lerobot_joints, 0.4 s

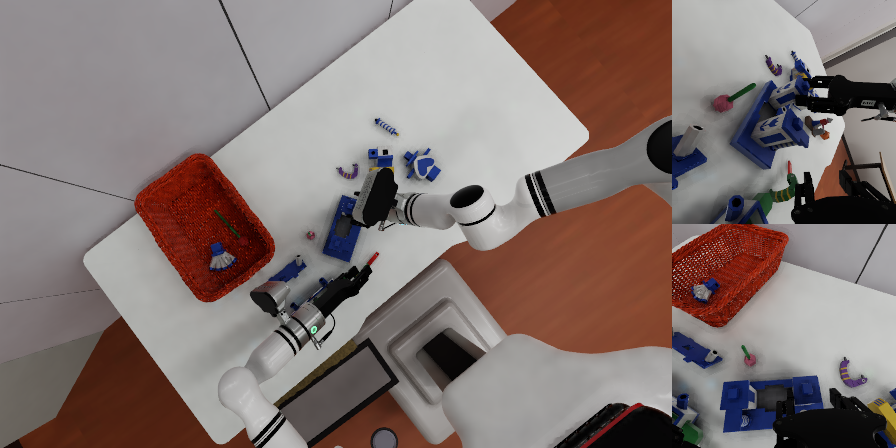R joints 77 92 12 78 54 -35 244, 442 -25 76, 42 27 -86, 54 -84 0, 49. L joints -22 -110 -103 -57 -81 90 207, 322 64 95, 5 -86 -50, -30 -49 82, 38. Camera 381 80 825, 8 -6 -100, -61 -79 0
{"right_j1.pos": 76.5, "right_j2.pos": 91.7, "right_j3.pos": 12.3, "right_j4.pos": 77.6, "right_j5.pos": 53.6, "right_j6.pos": -35.1, "right_j7.pos": 244.4, "right_grip.pos": 79, "left_j1.pos": -21.9, "left_j2.pos": -109.8, "left_j3.pos": -103.3, "left_j4.pos": -56.6, "left_j5.pos": -81.0, "left_j6.pos": 89.7, "left_j7.pos": 207.1, "left_grip.pos": 62}

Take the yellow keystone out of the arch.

{"right_j1.pos": 77.3, "right_j2.pos": 83.9, "right_j3.pos": 14.6, "right_j4.pos": 90.1, "right_j5.pos": 52.3, "right_j6.pos": -39.4, "right_j7.pos": 248.5, "right_grip.pos": 80, "left_j1.pos": -21.9, "left_j2.pos": -109.8, "left_j3.pos": -103.3, "left_j4.pos": -56.6, "left_j5.pos": -81.0, "left_j6.pos": 89.7, "left_j7.pos": 207.1, "left_grip.pos": 63}
